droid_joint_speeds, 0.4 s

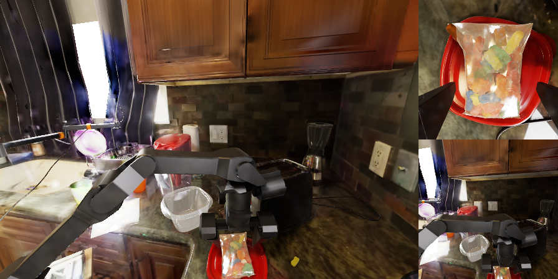R joints -18 140 130 -78 -8 -76, 465 -128 61, 8 11 -99, 85 -53 0, 86. Camera 223 -399 449, 51 82 -26, 85 -53 -3

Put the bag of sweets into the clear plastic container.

[0.01, -0.03, -0.26, 0.23, 0.00, 0.09, 0.00]
